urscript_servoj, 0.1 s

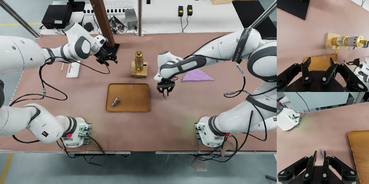R joints 1 28 43 -126 -3 116 -131, 249 -201 62, -54 -16 -83, -5 99 -15, 29. L joints -37 -4 9 -136 -31 141 -6, 447 222 226, 1 -40 -91, 1 -91 40, 75. Camera -53 17 935, 35 1 -94, -1 -100 -1
servoj([0.0240, 0.4949, 0.7457, -2.1959, -0.0541, 2.0293, -2.2947]) # right
rq_move(172) # right
servoj([-0.6541, -0.0616, 0.1504, -2.3742, -0.5373, 2.4608, -0.1132]) # left
rq_move(38) # left

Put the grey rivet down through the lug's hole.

servoj([-0.0094, 0.4233, 0.7729, -2.2815, -0.0968, 2.1286, -2.4125]) # right
rq_move(174) # right
